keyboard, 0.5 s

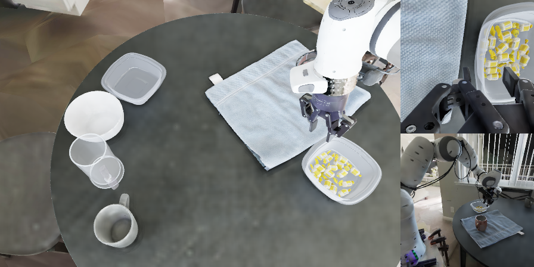R 311 653 341, 17 97 -20, 61 -26 -74, 46. Camera 763, 0 89 46, 100 1 0

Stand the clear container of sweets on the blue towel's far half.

> d6 f50 s8 x4
